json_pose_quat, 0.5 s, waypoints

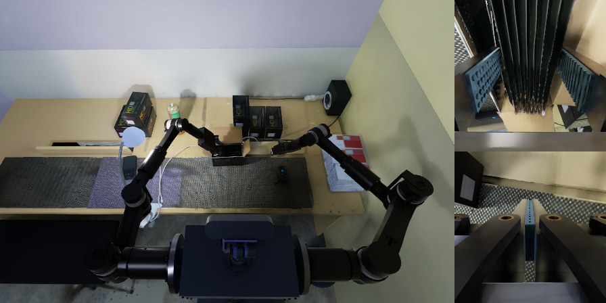R 603 -206 146, 36 27 -89, 21 -95 -21, 0. L 648 81 117, 18 -45 -87, 98 6 17, 51. Camera -106 18 1300, 53 2 -85, 1 -100 -2
{"right": {"position": [0.603, -0.206, 0.146], "rotation": [0.125, -0.969, -0.084, -0.195], "gripper": 0.000}, "left": {"position": [0.648, 0.081, 0.117], "rotation": [0.230, 0.678, 0.691, -0.104], "gripper": 0.051}}

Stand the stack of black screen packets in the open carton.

{"right": {"position": [0.603, -0.207, 0.146]}, "left": {"position": [0.649, 0.081, 0.117], "rotation": [0.232, 0.680, 0.688, -0.103], "gripper": 0.059}}
